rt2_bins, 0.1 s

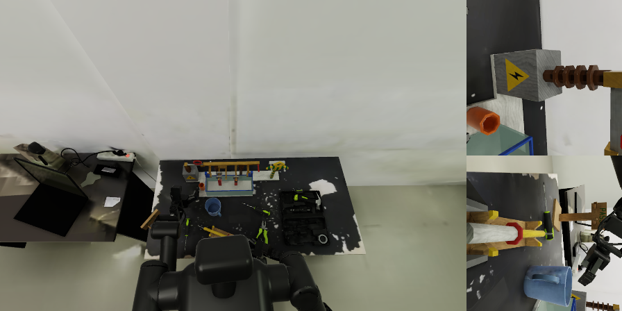R 166 -87 42, 39 88 -26, 92 -40 0, 47. L 463 216 107, 80 -14 -58, -15 -99 3, 107. Camera 44 -28 1300, 46 -3 -89, -6 -100 0

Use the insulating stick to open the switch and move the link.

0 129 130 127 128 128 128 144 128 128 128 128 128 128 0
